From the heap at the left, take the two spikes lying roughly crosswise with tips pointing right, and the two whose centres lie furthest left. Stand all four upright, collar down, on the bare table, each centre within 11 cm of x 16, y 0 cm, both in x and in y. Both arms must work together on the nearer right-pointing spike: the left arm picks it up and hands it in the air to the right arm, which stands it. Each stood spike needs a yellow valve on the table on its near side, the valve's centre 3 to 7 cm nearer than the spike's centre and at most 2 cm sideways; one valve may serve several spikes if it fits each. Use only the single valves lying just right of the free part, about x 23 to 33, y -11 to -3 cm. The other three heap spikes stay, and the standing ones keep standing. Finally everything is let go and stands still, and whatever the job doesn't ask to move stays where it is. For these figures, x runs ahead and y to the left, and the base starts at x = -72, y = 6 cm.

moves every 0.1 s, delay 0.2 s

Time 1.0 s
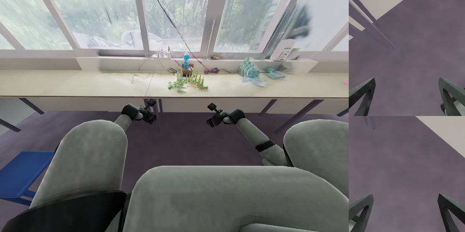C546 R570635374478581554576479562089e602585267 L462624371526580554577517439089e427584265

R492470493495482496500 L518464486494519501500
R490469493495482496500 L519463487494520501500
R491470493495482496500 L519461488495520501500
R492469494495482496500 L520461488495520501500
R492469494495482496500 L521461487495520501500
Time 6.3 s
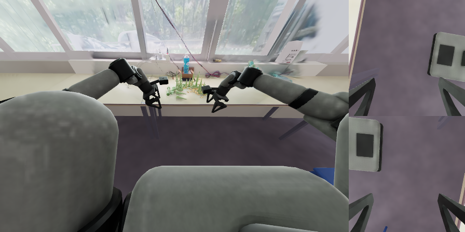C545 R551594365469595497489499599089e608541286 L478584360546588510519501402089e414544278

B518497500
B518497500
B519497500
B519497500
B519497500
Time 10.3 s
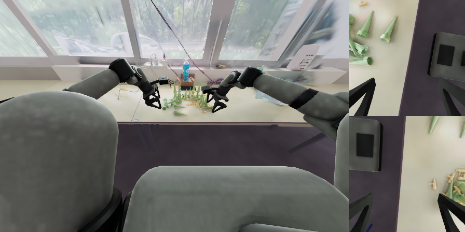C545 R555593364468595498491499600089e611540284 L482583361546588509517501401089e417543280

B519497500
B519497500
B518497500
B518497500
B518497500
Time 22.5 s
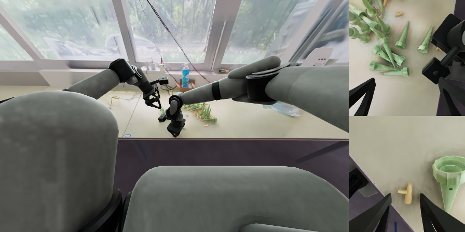C545 R504625336500600500548500588039e559528307 L482585361546588508516501401089e416545280

hold
hold
hold
hold
hold
hold
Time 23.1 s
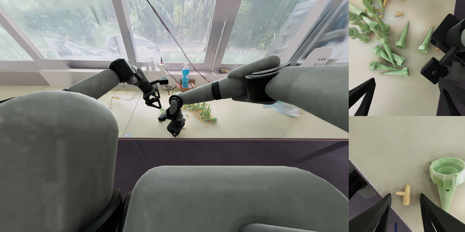C545 R504625336499600501549500587039e559527306 L482585361546588508516501401089e416545280

R500492500
R500484500
R514482503500492501500
R529484506500486502500e521471489
R532489507500490501500e519474489
R529489514501489501500
R526488515500485503500
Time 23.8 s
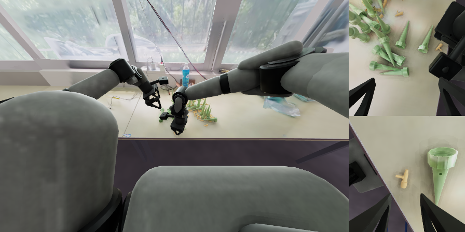C545 R513619337499600501537500593039e564519304 L482585361546588508516501401089e416545280

R524491512500489502500
R527492517500490501500
R524492520499485502500
R520492517500488501500
R522493523501490501500
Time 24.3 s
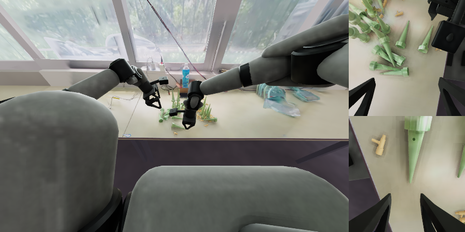C545 R522616344493600499510502599039e570512299 L482585361546588508516501401089e416545280

R520495525499486502500
R518496522499488501500
R518497525500489501500e508507501
R513499528499485502500e506512505
R511501523499489502500
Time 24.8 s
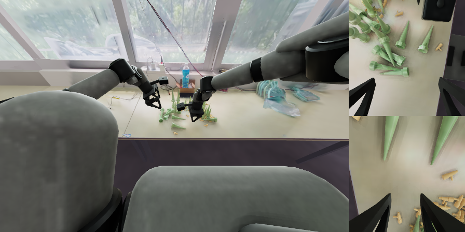C545 R531613357491600499488500599039e572511298 L482585361546588508516501401089e416545280

R504505523499489501500
R493507525498486502500
R491507522499488502500
R486509509498490501500
R482511503498490501500
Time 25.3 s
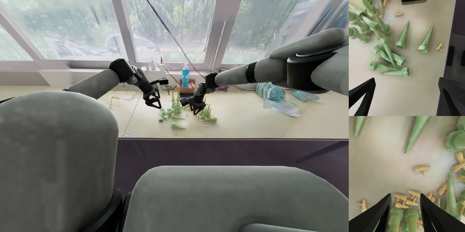C545 R533613372488599497468498595039e571517301 L482585361546588508516501401089e416545280

R480509502499491501500
R485507501499493501500
R490506501499494500500
R494504501499496500500
R496506499
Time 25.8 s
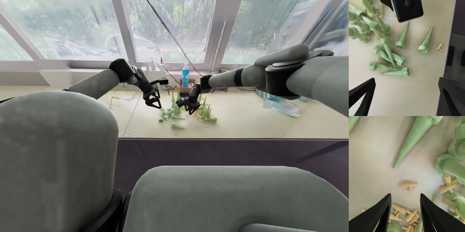C545 R526617374487599495455499589039e566523305 L482585361546588508516501401089e416545280

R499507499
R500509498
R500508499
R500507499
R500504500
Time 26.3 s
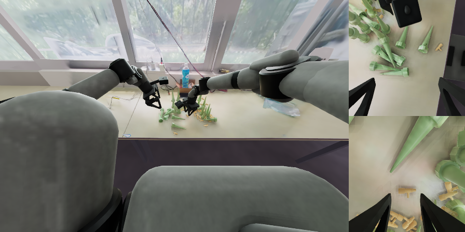C545 R525620373487599494453500588039e565525305 L482585361546588508516501401089e416545280

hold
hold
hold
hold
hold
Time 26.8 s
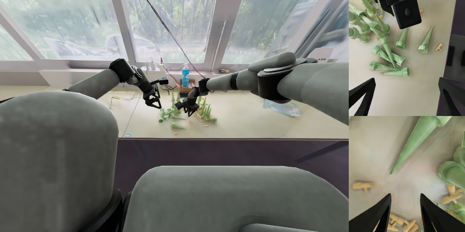C545 R525621373487599493453500588039e564526306 L482585361546588508516501401089e416545280

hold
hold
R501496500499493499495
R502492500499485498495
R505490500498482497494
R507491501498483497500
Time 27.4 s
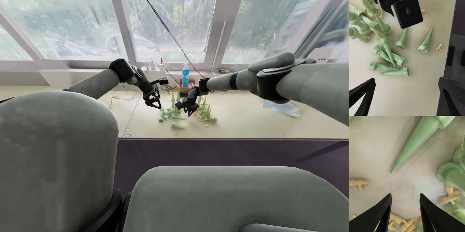C545 R525620374488599492444500583035e563526306 L482585361546588508516501401089e416545280

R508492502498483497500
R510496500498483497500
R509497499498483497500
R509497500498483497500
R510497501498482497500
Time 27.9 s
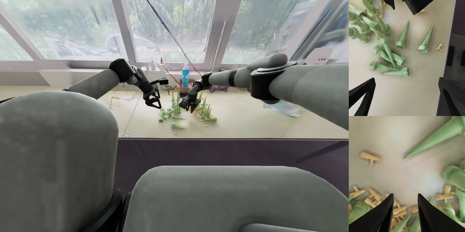C545 R529616375496599488421504561033e559528307 L482585361546588508516501401089e416545280

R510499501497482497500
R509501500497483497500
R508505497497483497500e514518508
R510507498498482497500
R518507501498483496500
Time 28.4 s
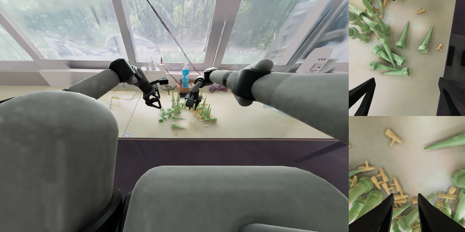C545 R531613376503599485406508532033e553534310 L482585361546588508516501401089e416545281

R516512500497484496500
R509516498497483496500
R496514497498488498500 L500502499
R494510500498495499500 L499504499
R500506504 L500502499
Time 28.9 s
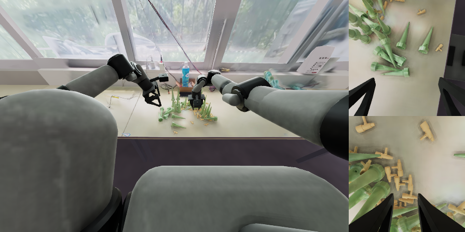C545 R533613374512598485401512505033e553539312 L477580359546588510518502402089e413542278

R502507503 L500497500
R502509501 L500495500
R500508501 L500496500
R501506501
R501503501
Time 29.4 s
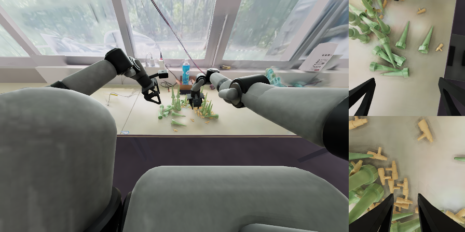C546 R534607377512598487401513505033e551533313 L479572360546588509517501402089e414536280

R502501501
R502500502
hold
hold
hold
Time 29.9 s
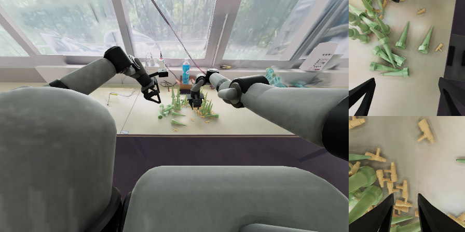C546 R534606376512598486401513505033e551534313 L479571360546588509517501402089e414535280

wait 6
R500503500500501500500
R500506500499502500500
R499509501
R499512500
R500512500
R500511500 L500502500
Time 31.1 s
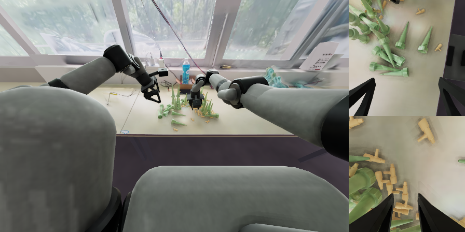C545 R538612376513598486401514506033e554538313 L482574360546588509517501401089e417539280

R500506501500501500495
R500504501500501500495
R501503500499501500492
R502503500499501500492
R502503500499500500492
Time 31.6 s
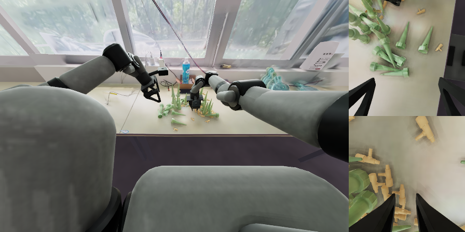C545 R537613376512598486401513507025e554540313 L482573360546588509517501401089e417538280

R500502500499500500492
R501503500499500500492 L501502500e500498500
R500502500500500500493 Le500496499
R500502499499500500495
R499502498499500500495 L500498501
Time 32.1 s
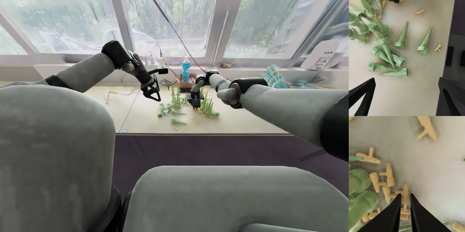C546 R538613375513598486401514507010e554540312 L482573358546588508518500402089e418538278

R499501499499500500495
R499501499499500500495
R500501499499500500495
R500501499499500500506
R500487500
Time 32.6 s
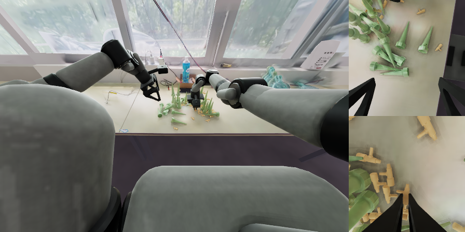C546 R537613375513598486401514507007e554539312 L482572358546588509518501402089e418537277

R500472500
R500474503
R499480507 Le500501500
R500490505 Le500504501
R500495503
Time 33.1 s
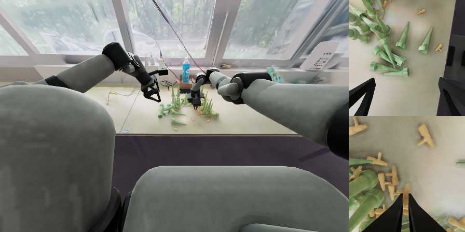C545 R538607375513598485401515507007e553534313 L482572360546588509517501402089e417537280

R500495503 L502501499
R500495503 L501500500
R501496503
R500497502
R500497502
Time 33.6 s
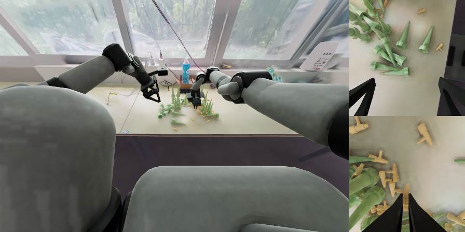C545 R537607375513598485401514507007e552531312 L482574360546589509517501401089e417538280

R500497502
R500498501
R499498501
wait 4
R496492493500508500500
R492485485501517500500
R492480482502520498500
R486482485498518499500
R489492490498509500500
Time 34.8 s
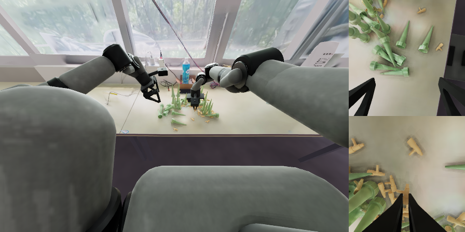C545 R535604370509598483405513527007e548520311 L482574360546589509517501401089e417538279

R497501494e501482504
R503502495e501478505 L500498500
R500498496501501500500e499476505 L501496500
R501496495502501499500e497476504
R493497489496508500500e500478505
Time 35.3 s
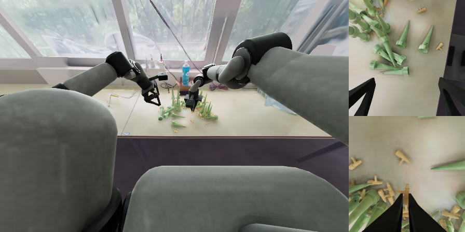C545 R531611372507598482407513534007e544518313 L480582363545589509518501402089e415543282

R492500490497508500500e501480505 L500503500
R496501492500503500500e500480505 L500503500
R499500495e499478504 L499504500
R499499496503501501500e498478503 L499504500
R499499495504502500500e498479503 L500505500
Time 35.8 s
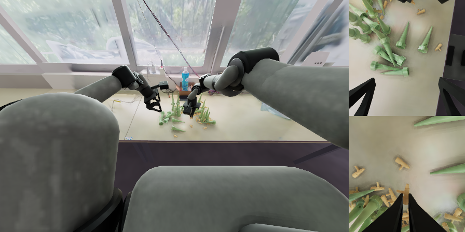C545 R531620366507597479410515541007e545521311 L481590360546589509516501401089e416545279

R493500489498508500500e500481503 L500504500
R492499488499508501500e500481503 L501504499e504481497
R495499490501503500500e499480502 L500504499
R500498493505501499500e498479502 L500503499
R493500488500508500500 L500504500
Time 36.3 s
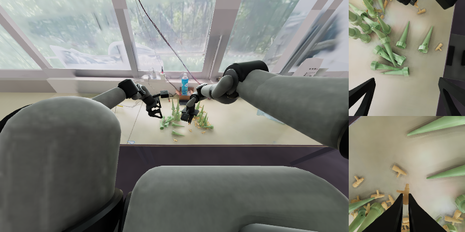C546 R529634363505597478412515546007e545529311 L481605359545589509518501402089e418552276

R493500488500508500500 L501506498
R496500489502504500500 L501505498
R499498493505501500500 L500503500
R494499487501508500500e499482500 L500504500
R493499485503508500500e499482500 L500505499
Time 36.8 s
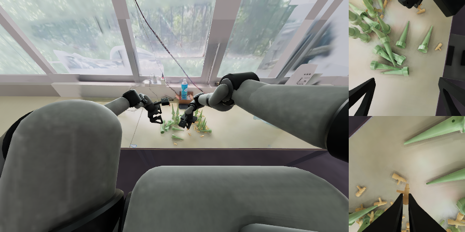C545 R527645359503598479417514553007e544534311 L480615358545589509518501402089e419556275

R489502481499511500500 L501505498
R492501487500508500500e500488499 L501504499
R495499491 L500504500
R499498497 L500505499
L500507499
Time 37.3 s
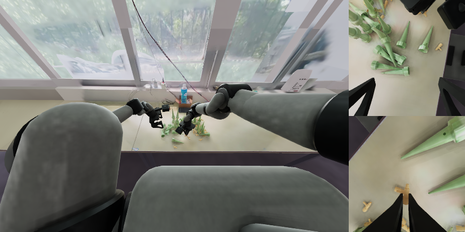C545 R521654358501597476425516564007e542539316 L478624363545589509518501402089e418560280

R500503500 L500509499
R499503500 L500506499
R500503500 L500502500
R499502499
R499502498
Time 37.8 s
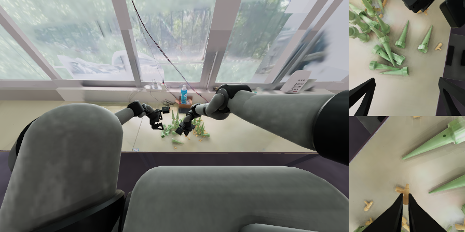C546 R524661353501597477425516564007e544545310 L480633357545589509518501402089e421567274

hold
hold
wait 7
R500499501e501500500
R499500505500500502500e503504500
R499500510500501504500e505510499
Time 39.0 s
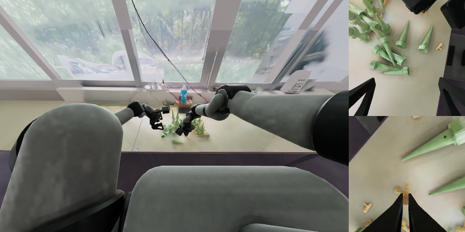C546 R523662352501597477425515564007e545547310 L480633357545589509518501402089e421567274

R500500514500501505500e508514499
R505500516500501505500e511519498
R504500517500501507500e512523497
R504500517501499508500e513527495
R506499517502498508500e513530493
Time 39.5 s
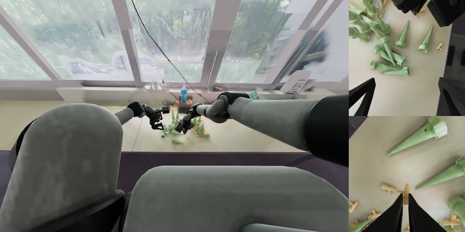C546 R521661360490597479424506565007e548554309 L480633357545589509518501402089e421567274

R508498514502496508500e514532490
R508497512503495508500e516534488
R509496508505494507500e516533486
R510496503506492506500e516531484
R512494500506491505500e512532482
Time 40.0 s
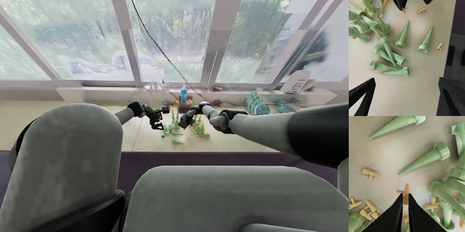C546 R520658369475596485420488558007e554570304 L480633357545589509518501402089e421567274

R512493497507490504500e508531481
R506494492507489503500e508527481
R502493488507489503500e508523482
R503492489507490502500e507520482
R506494489506491501500e507516485
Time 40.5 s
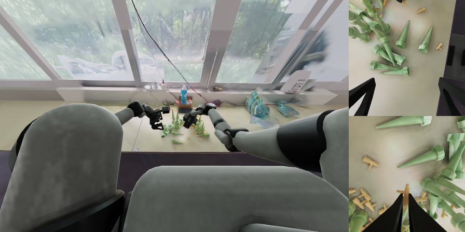C546 R522654368468594493413473541007e560584296 L480633357545589509518501402089e421567274

R504496489505492500500e505513487
R504496491505493500500e505510489
R503497494503496499500e503505494
R504499497e502501497
R503500499
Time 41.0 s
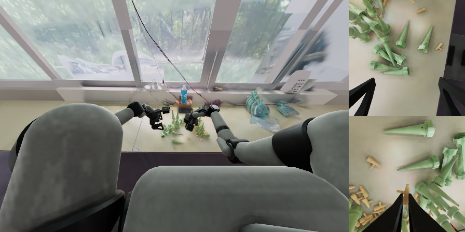C546 R523651364466594498410468528007e562590290 L480633357545589509518501402089e421567274

R503499500
R503499500
R503499500
R502499500
hold
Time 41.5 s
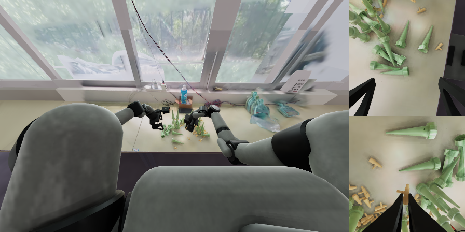C546 R523651363467594498409469527007e562592288 L480633357545589509518501402089e421567274

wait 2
R498494493497506498500
R495490485495513495500
R491498476494515494500
R491510471492515494500e511519469
R494516471492515494500e517513473
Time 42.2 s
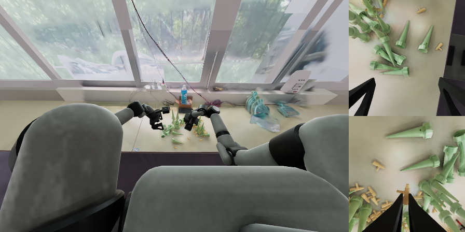C546 R521647360473596499413476542007e562597281 L480633357545589509518501402089e421567274

R499516475493516493500
R498515478494516493500
R495516476494515493500e509505484
R496517477494515493500e509503487
R499517481494516493500
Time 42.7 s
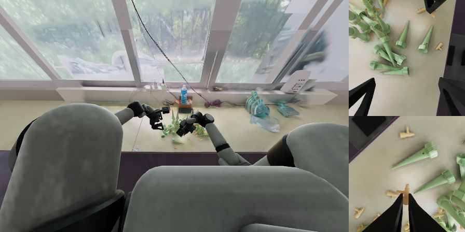C546 R517655347482598491426492567007e565604270 L480633357545589509518501402089e421567274

R497518483494516493500
R494518483494514494500e499500495
R497511489497508496500
R503512495498508496500
R502513497497509496500e503495506
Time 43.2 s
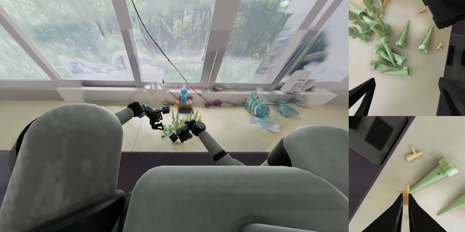C546 R514663337489598485444507583007e566605266 L480633357545589509518501402089e421567274

R498513495497508497500e504493509
R498508499499505497500
R503506504500504498500
R501507504
R498506504e508491511
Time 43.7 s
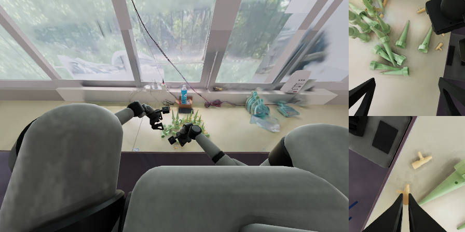C546 R515669335494598480455515588007e567604267 L480633357545589509518501402089e421567274

R500506504e511489514
R503502505
R505502506
R501502504
R500502503501500500514e506492508
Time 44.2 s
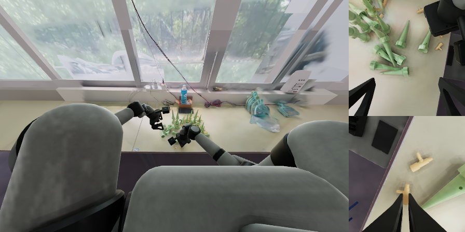C546 R515671335493598481455514588007e569601271 L480633357545589509518501402089e421567274

R500500504501500500513e506492508
R502498505502500500508
R503499505
R503500504
R501498504
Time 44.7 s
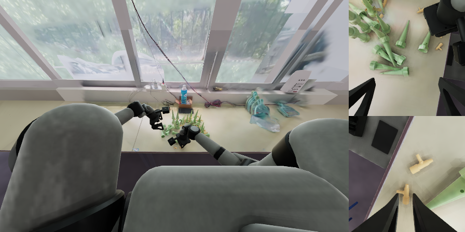C546 R514672335493598480455514588019e570600272 L480633357545589509518501402089e421567274

R500499502
hold
hold
hold
R500491501
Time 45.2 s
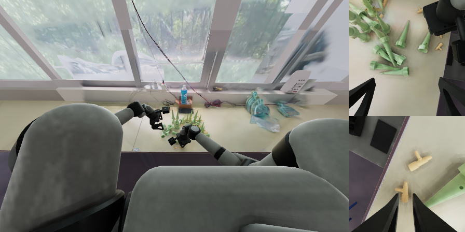C546 R515672336493598481455513588019e572599273 L480633357545589509518501402089e421567274

R500483500
R508474509503498498522
R517470518506496497522e525478516
R524478525507495497513e526474520
R527487530508496497500
R524495524506497497500
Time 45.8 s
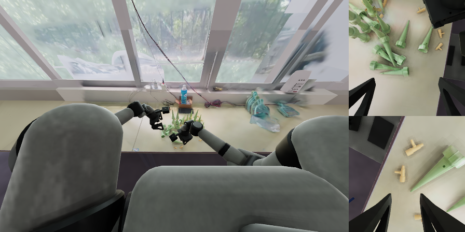C546 R519661342494599489451507587040e576595275 L480633357545589509518501402089e421567274

R517506514504497498500
R512511511504497499500e505488509
R511511510503498498500e504488510
R510507510503498498500
R507504509503498499500
